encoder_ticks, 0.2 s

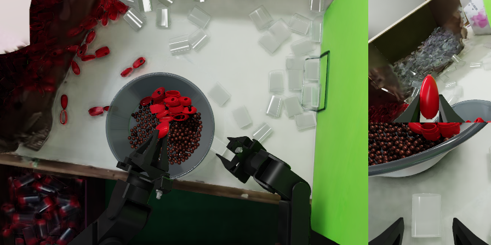R joints -35 10 3 -56 -19 57 49, 565 -129 47, 40 63 -66, 80 -59 -7, 49. L joints 45 -18 -45 95 9 7 -40, 590 29 317, 92 -39 -9, -38 -78 -50, 18. Camera 563 -22 1298, 6 0 -100, -2 -100 0
1652,2165,2083,1414,1833,2695,2605,49,2564,1843,1538,3134,2145,2123,1598,18

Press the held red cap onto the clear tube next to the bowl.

1652,2165,2083,1414,1833,2695,2605,49,2581,1845,1567,3123,2232,2094,1562,11
